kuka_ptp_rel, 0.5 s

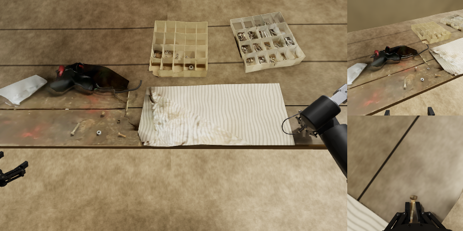R joints 60 52 -65 -69 137 16 -74, 542 -438 12, 25 -28 -93, -82 -57 -5, 10. L joints 27 40 -57 -120 -18 56 -67, 363 426 200, 75 -31 -58, -37 -93 1, 70. Camera 156 -7 858, 46 2 -89, 1 -100 -2

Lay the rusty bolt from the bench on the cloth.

R: PTP_REL {A1 -0.12, A2 1.89, A3 0.11, A4 -13.74, A5 -1.48, A6 -3.03, A7 -0.98}
R: GRIP(3.4)
